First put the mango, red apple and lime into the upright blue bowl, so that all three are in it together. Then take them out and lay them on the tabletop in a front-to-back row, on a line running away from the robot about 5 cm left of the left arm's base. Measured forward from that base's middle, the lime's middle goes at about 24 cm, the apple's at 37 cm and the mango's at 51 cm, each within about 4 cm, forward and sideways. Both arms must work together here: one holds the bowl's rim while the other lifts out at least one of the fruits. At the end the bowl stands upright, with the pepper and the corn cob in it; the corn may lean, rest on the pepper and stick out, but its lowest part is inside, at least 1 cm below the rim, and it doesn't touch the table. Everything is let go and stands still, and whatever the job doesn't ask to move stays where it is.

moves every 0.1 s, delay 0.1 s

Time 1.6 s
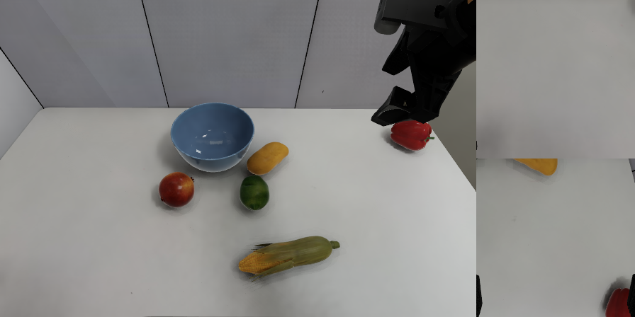C550 R554556332484591538530468590086 L414572274491564576599501511100

R462546541491469494500
R463551535492469495500
R463553531492470496500
R463557526493470498500
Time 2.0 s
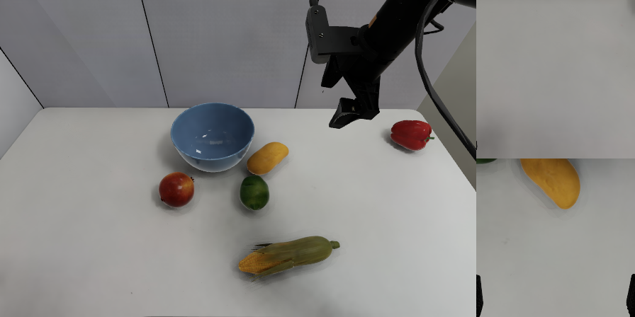C550 R542573346480596521496478597085 L414572274491564576599501511100

R464559523493471498500
R468556516494474499500
R471551512494477500500
R478538508496482501500
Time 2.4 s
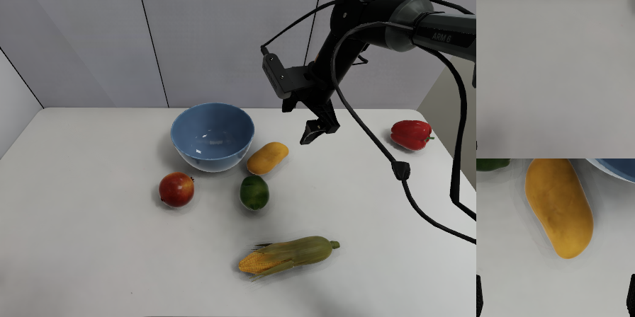C550 R531593353478597506466486593085 L414572274491564576599501511100

R484526505497487501500
R491512501499492501500
R495503500500496501500
R496499500
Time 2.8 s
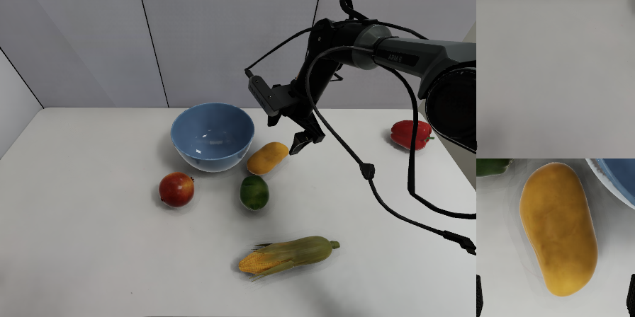C550 R527603355477597500454489588085 L414572274491564576599501511100

R497499500
R497499500
R497499500
R498499500
hold
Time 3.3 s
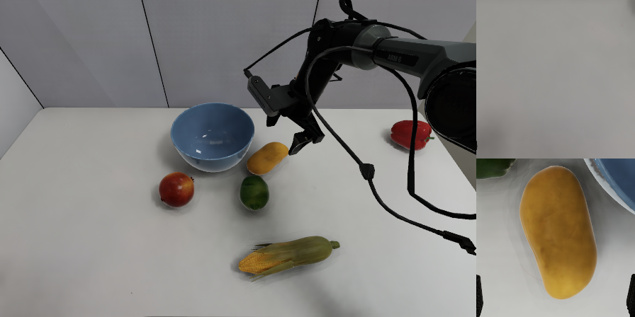C550 R526603354476597500453488588085 L414572274491564576599501511100

hold
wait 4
R499511501499499499500
R498521502498498499500
R495535502498497498500
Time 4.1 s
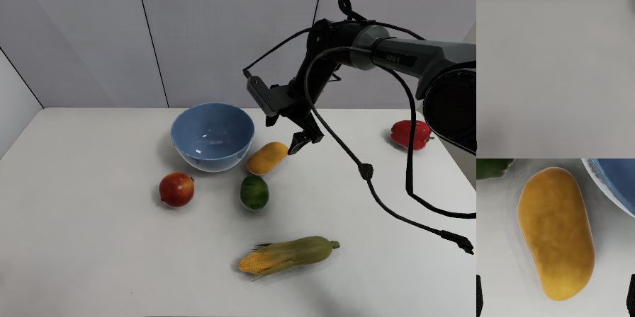C550 R526604355476597500452489587085 L414572274491564576599501511100

R492543501498497498500
R491541502
R492536501
R495526501
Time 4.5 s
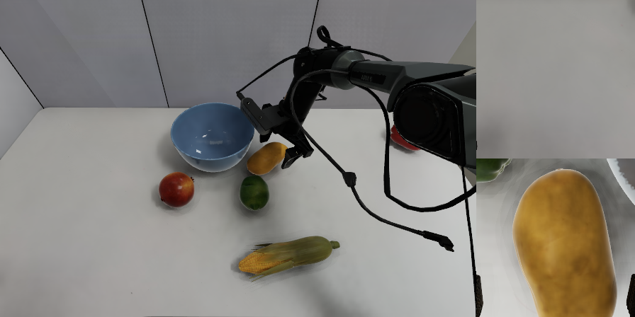C550 R523617354478597496450492586085 L414572274491564576599501511100

R497520499
R499513499
R500508498
R501505498500500500460
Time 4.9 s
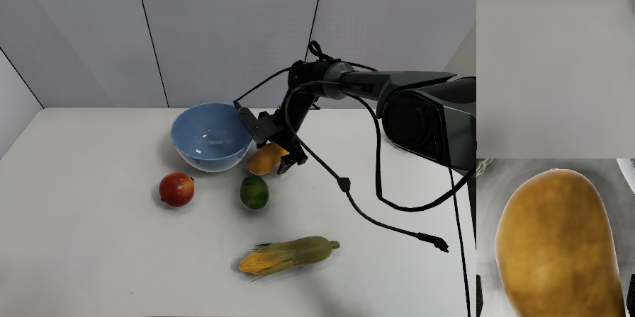C550 R522622355478597496449492586085 L414572274491564576599501511100

R501504498499500500460
R501504498499500499473
R501503498499500499484
R501503498500500499486
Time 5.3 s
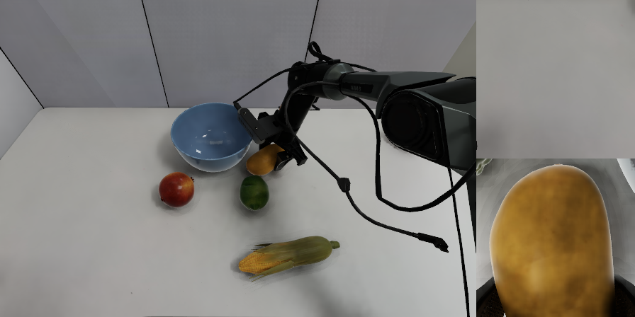C550 R522622355478597497449491586058 L414572274491564576599501511100

R501503499500500499486
R501503498499500500486
R504495497
R506488497
R511473496
R515459497501500500490
R516441498503506500490
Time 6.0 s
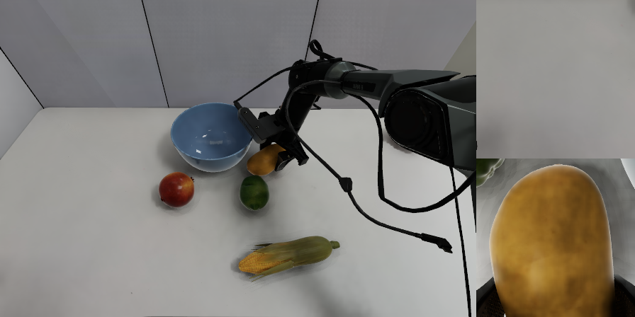C550 R522621354478597496449492586058 L414572274491564576599501511100

R517431500504512501490
R497435505504523503490
R478443509504531504490
R458458515503535506490
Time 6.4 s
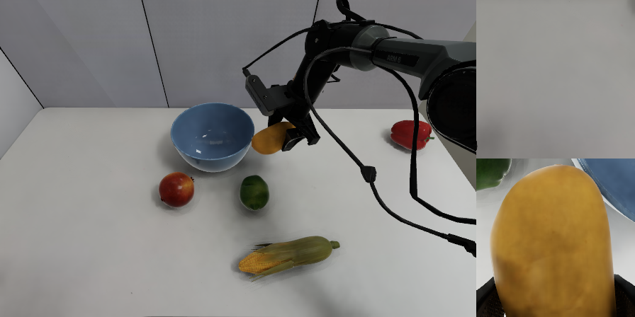C550 R524601355476597503463488592058 L414572274491564576599501511100

R444466517503536508490
R438476519503536511490
R438486520502536513490
R443491521502528511490
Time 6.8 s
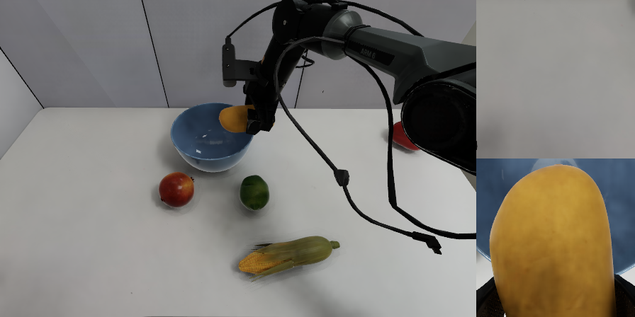C550 R505593359472595515503486599058 L414572274491564576599501511100

R449492521503520509490
R465491516503510506490
R480491510502504503490
R493491506
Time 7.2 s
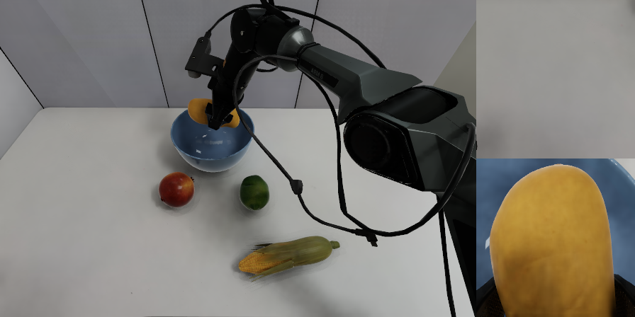C550 R488594364468592522525486596058 L414572274491564576599501511100

R500491505
R501490504
R501490504
R502490504
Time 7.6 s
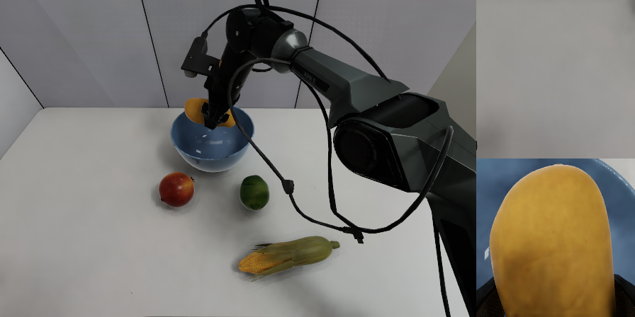C550 R487594364468592521525486596058 L414572274491564576599501511100

R502490504
R501491503
R501493502
R501496501
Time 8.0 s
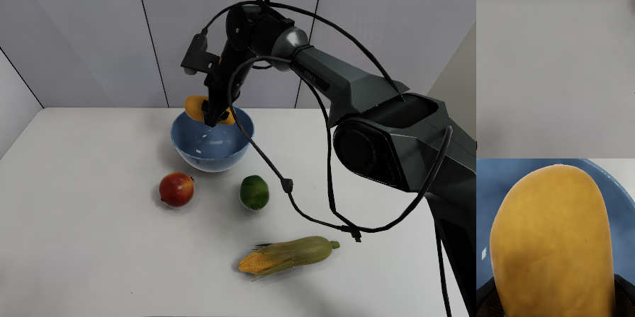C550 R487593365468592523525485596058 L414572274491564576599501511100

R501497501
R501497501
R501498501
R501498500
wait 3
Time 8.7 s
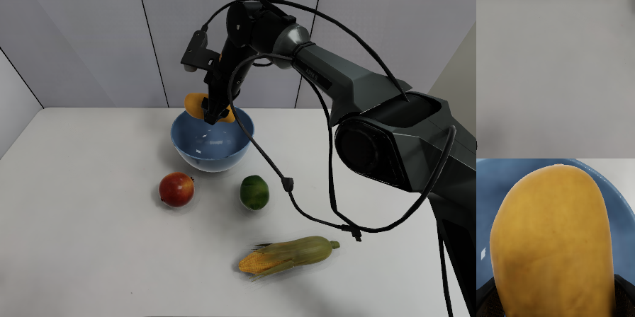C550 R487591365467592523525484596057 L414572274491564576599501511100

R500503500
R500503500
R500503500
R500512500499500499490
R500521500498501498490
R500537501497501496490
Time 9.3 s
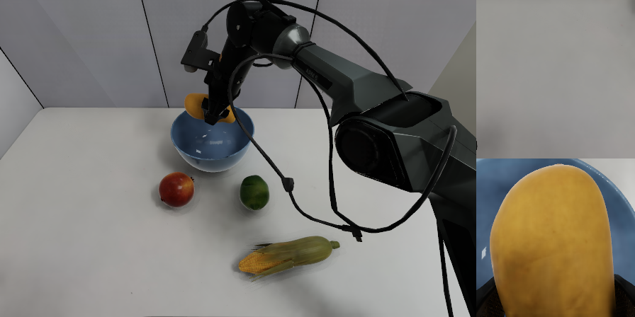C550 R487592365468592523525485596057 L414572274491564576599501511100

R500549502496502494490
R499553502496501495490
R498551501497501496490
R496540501
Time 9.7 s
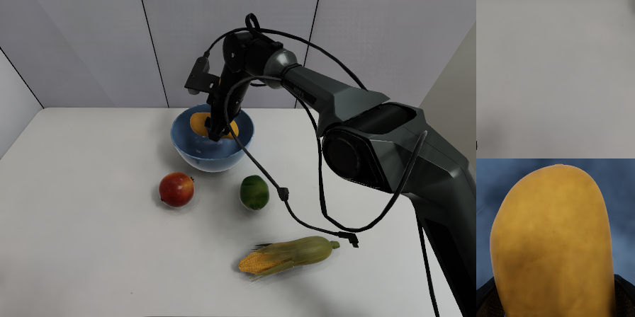C550 R489607365474595519526488596057 L414572274491564576599501511100

R496532501
R495524501
R496518501
R496511500 L503494504497501499500
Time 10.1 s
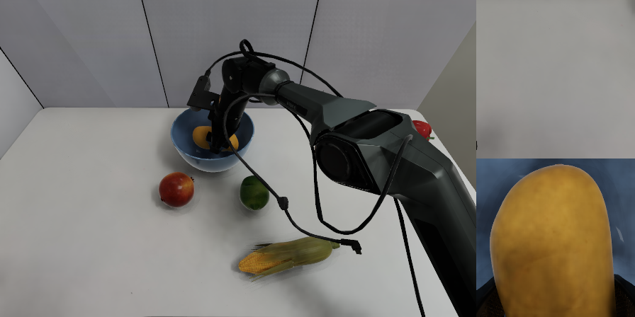C550 R489617365475595518527489596057 L414572274491564576599501511100

R496507500 L505489509494503497500
R496505500500499500517 L512479522489505495500
R496504499500499500517 L518472533485507493500
R496503500500499500511 L527472550483508493500
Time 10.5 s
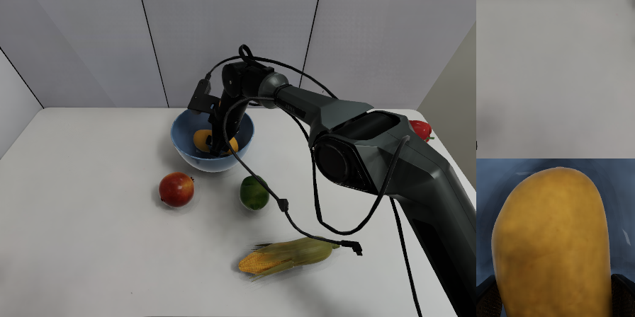C550 R489619365475595518527489596067 L416569278495573568600500508100

R497501500 L535476561481508492500
R497501499 L542489566481506494500
R498501499 L544500567482505497500
R501493498 L550513562483505498500
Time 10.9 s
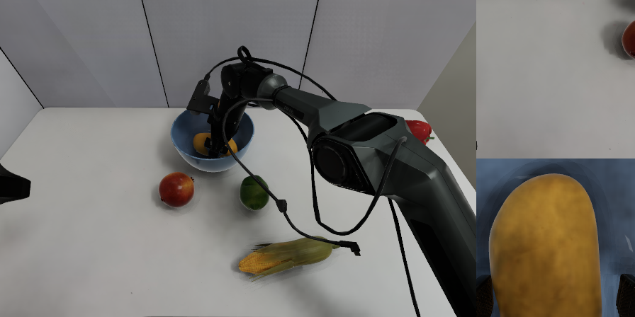C550 R488619366475595518526488596073 L427563296505588548600494499100

R504485496 L552522558484505499500
R509470493 L554531551485504499500
R513457491 L555538546485503500500
R525447493500503499500 L556544538486503501500
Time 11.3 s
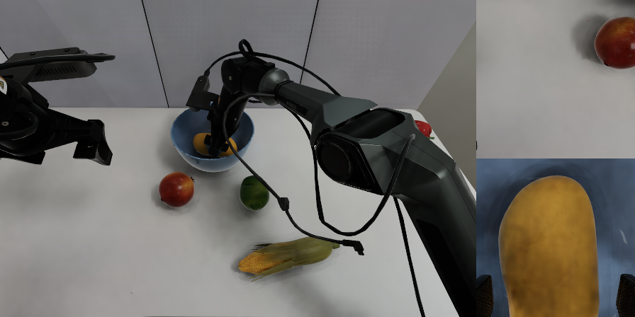C550 R488614364475595518526488596073 L443573315506596527600495494100

R537443495499506498500 L555549533487502502500
R555452500499511496500 L550549524489502502500
R570462506499515495500 L545547518491501502500
R580475510498517494500 L535536512494501501500
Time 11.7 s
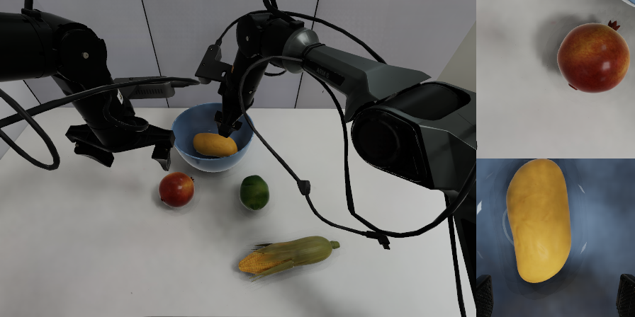C550 R499595363477595521531487594073 L459590325503599510600498491100

R583483511498519494500 L526526508496500500500
R584489511498520494500 L516512505
R583492511498520494500 L510503504
R576495509498518495500 L507499503
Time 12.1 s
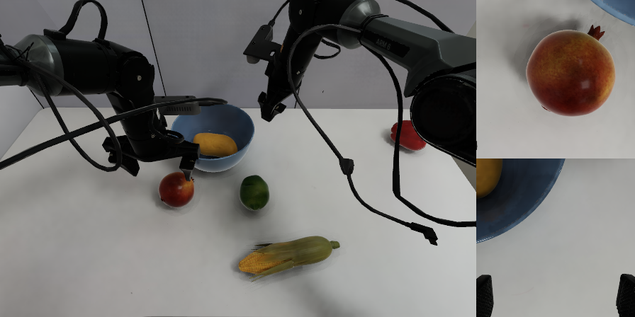C550 R521589368486596523546486588073 L465599326501600504599500490100

R570497507498516496500 L506498502
R553499503498512498500 L505499501
R539499501499509499500 L505499501
R522499499499506499500 L505499501
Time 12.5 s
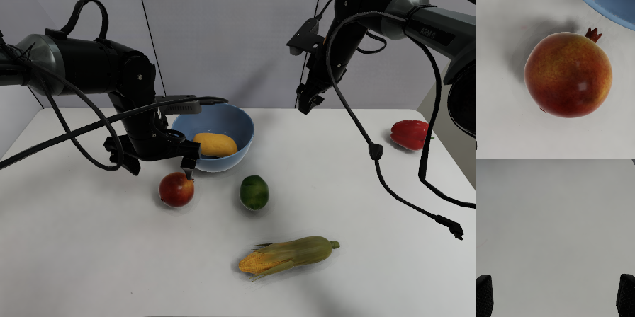C550 R545588372494597524561484577073 L466599327501600505599499490100

R511499498499503499500 L503500501
R506499497
R504499497
R504499497
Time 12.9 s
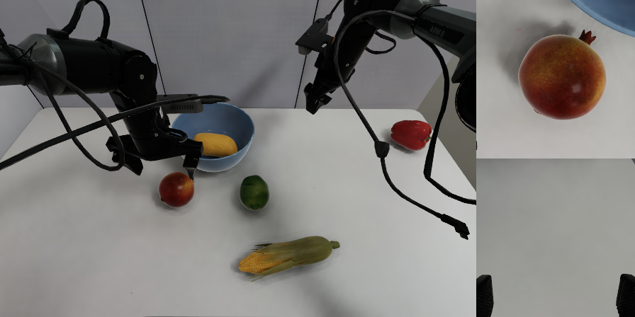C550 R548588372495597524563484576073 L467599327502600505600499490100

R504499497
R504499497
R502500498
R502501499
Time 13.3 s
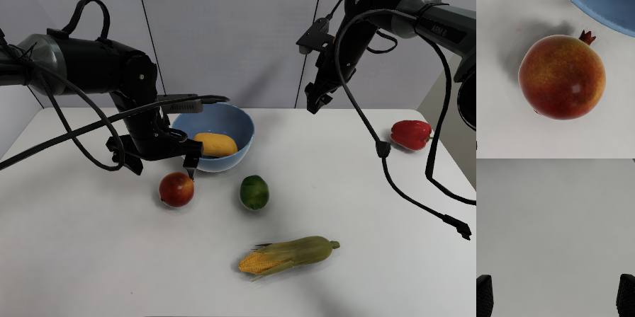C550 R548587372496597524563484576073 L467599327502600505600499490100

hold
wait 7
L502511501
L503521502
L503536502
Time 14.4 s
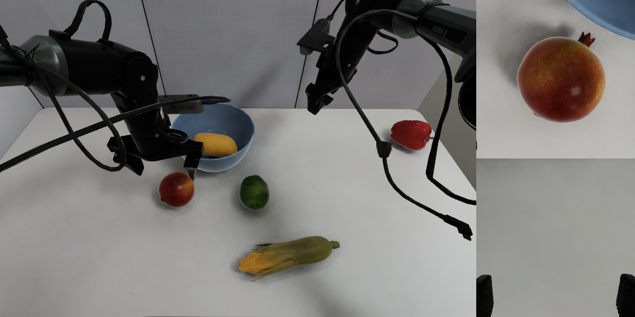C550 R549588371496597523564484575073 L467600328502600505600498490100

L502546502499499500500
L501545502
L501539502
L500527502
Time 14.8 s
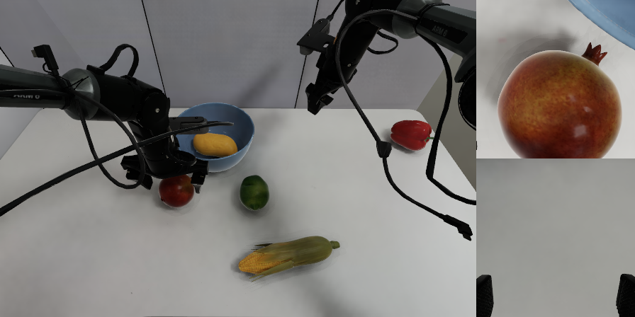C550 R549588371496597523564484575073 L468614328502600504600498491100

L499519502
L498510501
L498505500
L498502499500499500460
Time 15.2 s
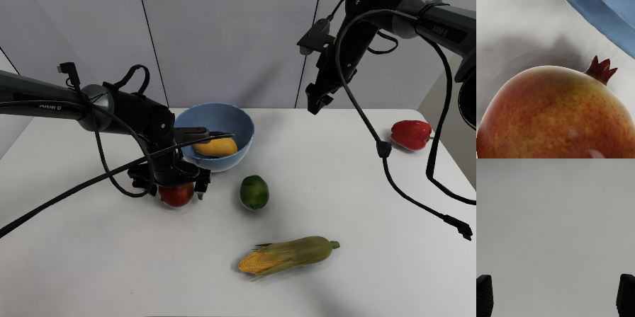C550 R549588371496597523564484575073 L469620329502600505600498491100

L497501499500499501460
L497501499499499501473
L497501499499500501482
L497501499500500501483
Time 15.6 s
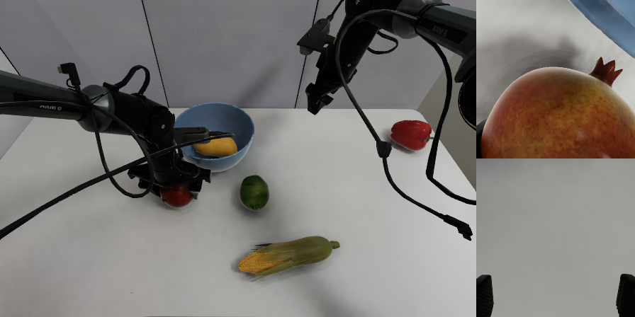C550 R549588371496597523564484575073 L469621329503600505600498492076

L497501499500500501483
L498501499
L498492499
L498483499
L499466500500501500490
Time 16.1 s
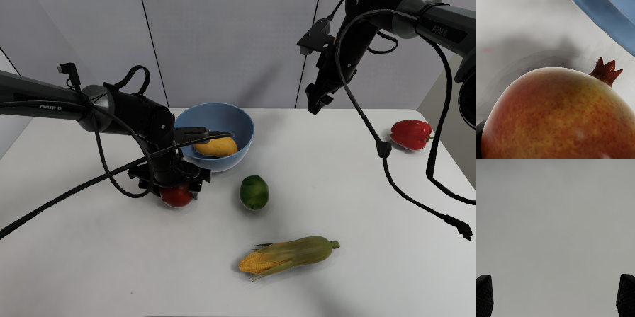C550 R549588371496597523564484575073 L468620329502600505600498492076

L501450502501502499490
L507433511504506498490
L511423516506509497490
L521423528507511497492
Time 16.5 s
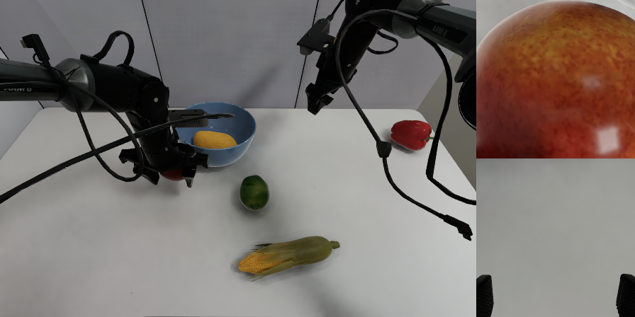C550 R549588371496597523564484575073 L469606330502600505599498490063

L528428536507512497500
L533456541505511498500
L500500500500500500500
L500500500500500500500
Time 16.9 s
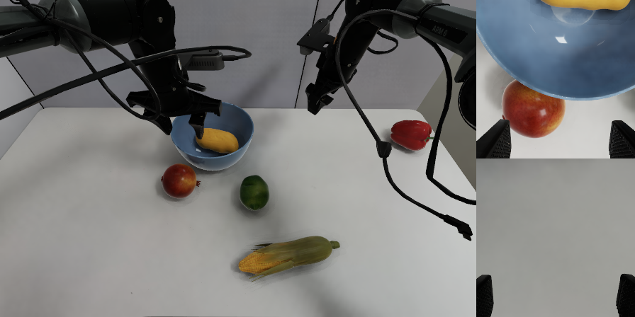C550 R549588371496597523564484575073 L476586342506599513598496480058

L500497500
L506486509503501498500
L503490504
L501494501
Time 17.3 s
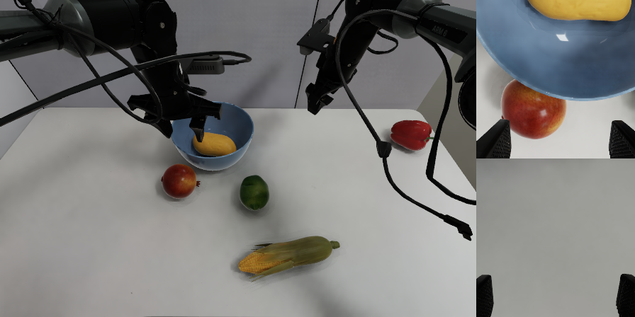C550 R549588371496597523564484575073 L476587342506599513598496480058

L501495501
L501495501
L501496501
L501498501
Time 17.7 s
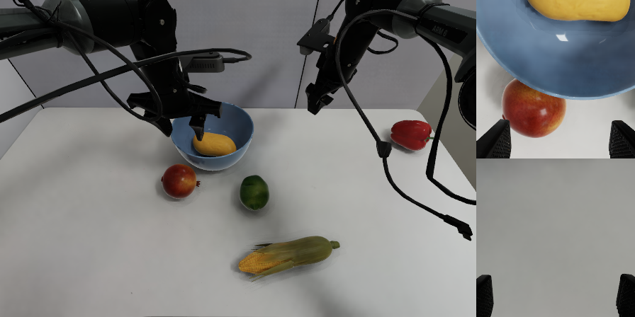C550 R549588371496597523564484575073 L476586342506599512598496480058

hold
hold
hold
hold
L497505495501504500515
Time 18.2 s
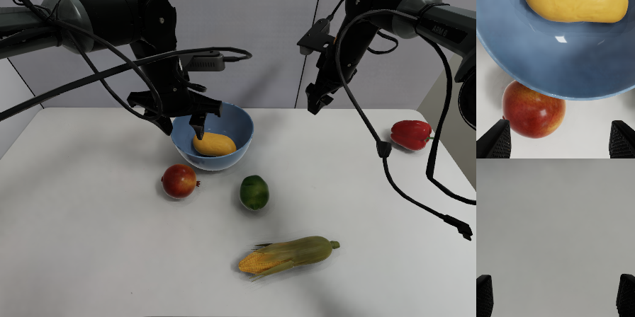C550 R549588371496597523564484575073 L476586342506599513598496480058

L492510491501508500515
L488516487502520501529
L486518487503529500522
L486518488505534500515
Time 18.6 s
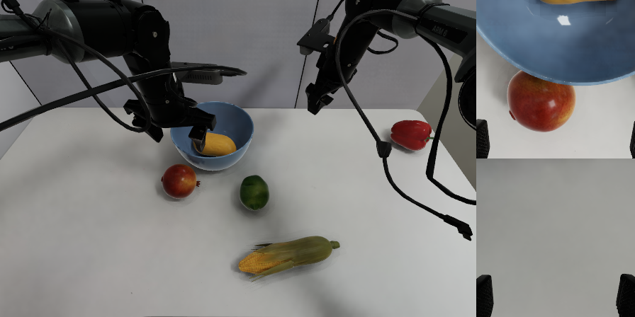C550 R549588371496597523564484575073 L473590338506599511594498466089

L487518488505535500506
L489515490505526500500
L491512491504518499500
L495506495503508499500
